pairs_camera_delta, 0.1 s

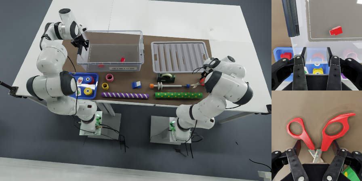R 633 -76 1301, -19 44 88, 31 88 -37, 73. L -433 -343 1141, -2 40 92, 100 1 1, 44. Camera 1171, 1 -39 -92

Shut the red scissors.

R: position x=+4 y=+7 z=+2 rotation rx=-0.3 ry=-1.3 rz=+0.5 grip=-20 | L: position x=+0 y=+0 z=+0 grip=+1
